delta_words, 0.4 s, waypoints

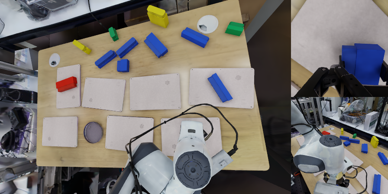R 7 656 -112, 0 100 0, -76 0 -65, 55. Camera 700, -28 95 11, 96 28 0

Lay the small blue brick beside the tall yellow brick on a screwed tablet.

R down 11 tipaway 0 close 40
